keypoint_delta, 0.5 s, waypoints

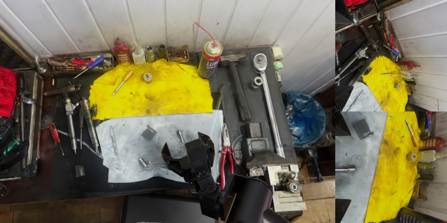R 44 791 156, -24 64 73, 95 0 31, 103. L -400 646 151, 39 60 69, 87 -1 -48, 103. Camera 836, 0 96 29, 100 0 0

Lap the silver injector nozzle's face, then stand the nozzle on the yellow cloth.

R502506500574501523429501476 L500500500432501537568499461
